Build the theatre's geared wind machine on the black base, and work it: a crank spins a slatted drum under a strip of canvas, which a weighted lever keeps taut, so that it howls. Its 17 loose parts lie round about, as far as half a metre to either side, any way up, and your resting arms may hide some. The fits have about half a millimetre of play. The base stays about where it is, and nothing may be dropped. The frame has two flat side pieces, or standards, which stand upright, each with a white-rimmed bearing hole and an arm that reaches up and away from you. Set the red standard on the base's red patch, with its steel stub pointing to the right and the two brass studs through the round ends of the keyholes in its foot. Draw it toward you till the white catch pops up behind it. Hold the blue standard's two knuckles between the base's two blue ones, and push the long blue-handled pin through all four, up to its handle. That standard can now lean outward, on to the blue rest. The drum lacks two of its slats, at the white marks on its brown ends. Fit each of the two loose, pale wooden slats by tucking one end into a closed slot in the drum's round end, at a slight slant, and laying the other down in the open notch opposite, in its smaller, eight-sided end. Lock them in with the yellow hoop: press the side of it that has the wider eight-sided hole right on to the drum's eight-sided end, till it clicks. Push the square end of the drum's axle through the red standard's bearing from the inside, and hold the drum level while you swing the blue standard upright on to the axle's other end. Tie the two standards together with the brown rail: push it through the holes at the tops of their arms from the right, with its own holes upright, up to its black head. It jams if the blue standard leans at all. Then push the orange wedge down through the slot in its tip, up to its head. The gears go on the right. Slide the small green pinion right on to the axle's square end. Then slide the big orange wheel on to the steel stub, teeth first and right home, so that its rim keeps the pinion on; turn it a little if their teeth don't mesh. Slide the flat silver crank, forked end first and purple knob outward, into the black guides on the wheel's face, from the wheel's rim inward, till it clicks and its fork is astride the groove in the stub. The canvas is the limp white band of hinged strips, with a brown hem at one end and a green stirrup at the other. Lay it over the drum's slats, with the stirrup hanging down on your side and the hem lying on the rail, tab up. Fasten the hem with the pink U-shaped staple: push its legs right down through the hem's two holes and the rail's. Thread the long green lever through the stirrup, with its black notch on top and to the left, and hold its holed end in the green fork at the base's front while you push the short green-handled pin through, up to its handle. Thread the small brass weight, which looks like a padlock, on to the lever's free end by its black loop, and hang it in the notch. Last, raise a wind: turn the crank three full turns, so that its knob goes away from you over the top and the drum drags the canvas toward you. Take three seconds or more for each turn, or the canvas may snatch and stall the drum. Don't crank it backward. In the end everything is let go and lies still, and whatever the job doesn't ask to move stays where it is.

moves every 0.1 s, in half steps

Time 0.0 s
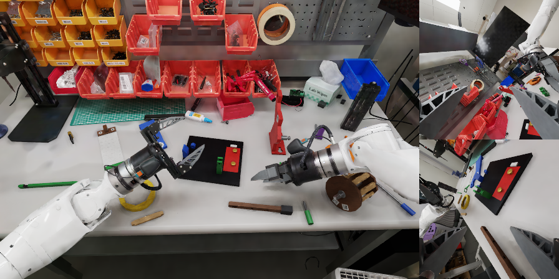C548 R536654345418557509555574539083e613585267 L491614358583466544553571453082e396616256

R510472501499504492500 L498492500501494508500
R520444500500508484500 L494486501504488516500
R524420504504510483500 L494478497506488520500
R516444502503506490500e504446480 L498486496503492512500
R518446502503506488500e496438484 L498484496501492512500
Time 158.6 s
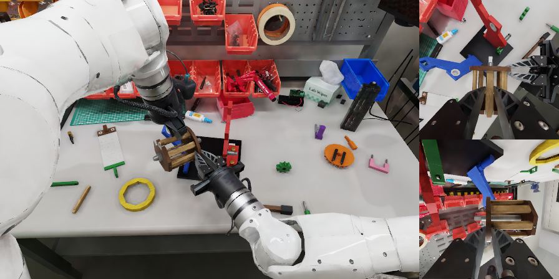C548 R493627354445499583417492445009e602592278 L479620357515598510556500417014e458531272

L498502500502504496490
L498504500505500491490
L500508500509498487490
L500506498507498491490
hold
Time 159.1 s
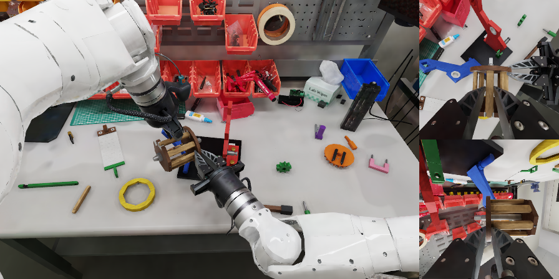C548 R493627354445499583417492445009e602591278 L479620357521597515556500417014e453529270

hold
hold
hold
hold
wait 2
L500500500498500500514
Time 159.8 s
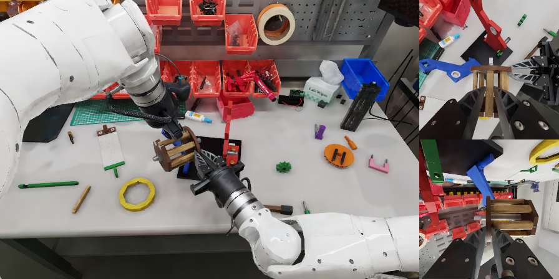C548 R493627354445499583417492445009e602591278 L479621357521597515556500417015e453529270

L500500500498500500508
L500498500500500500505
R504510500 L500494504
R504510500
R502508500
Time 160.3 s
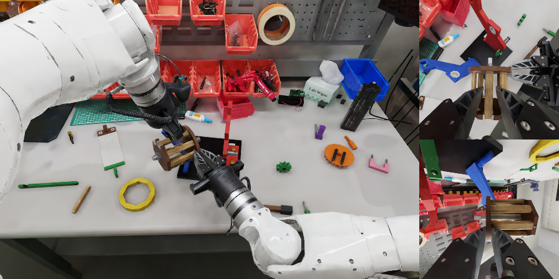C548 R493626354444498583417492445009e602591278 L479621357522597514556500417022e453529270

R502506500
R502506500 L496484498
R502504500 L492468497
L486444497
L481432494
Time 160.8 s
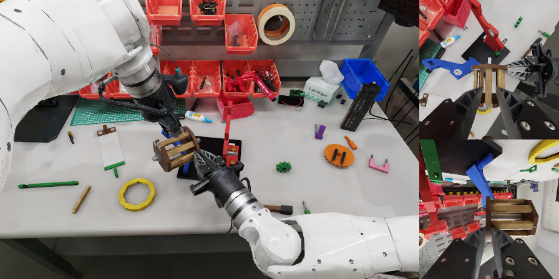C548 R493626354444498583417492445009e602591278 L477613355522597514556499417022e453528268

L488456499
L494486503
hold
hold
R497504490500484500492
R496506478500468502492
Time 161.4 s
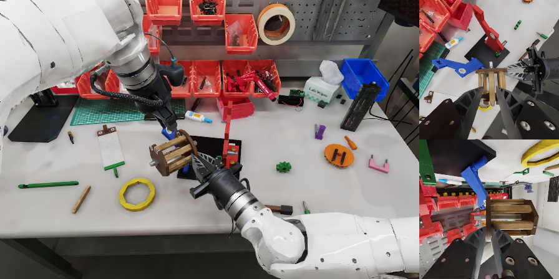C548 R491627351437499577423491437009e604591277 L476609355522597515556500417022e453527266

R508504483502464502493
R511502485504464502492
R509502485504466504492
R507504485502466504493
R505506487502470502492 L477518492502492500516
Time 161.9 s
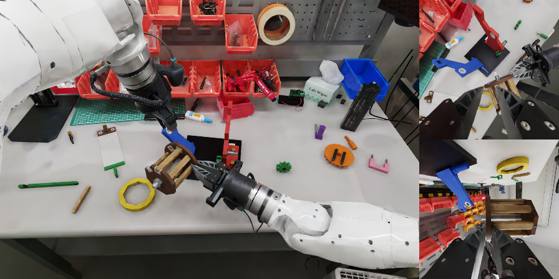C548 R490629345414496551449491414009e610590271 L476610355521597515557501418026e452527266

R505506489502474502492 L452534485504484500516
R503504490502476502492 L443540477504482498509
R502500496502486502492 L445540477504482498500
L446540479504482498500
R496496500 L446540479504482498500
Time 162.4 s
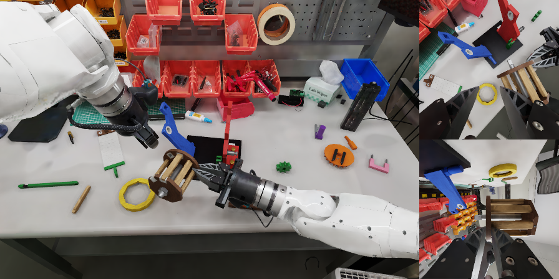C548 R491630343408495540461491408009e610591271 L461620351519596523569504428038e444525259

R496494500 L446540479504482498500
R496494500 L446542479504482496500
L448540479506482495500
L446540479506482495500
L446540479504482496500
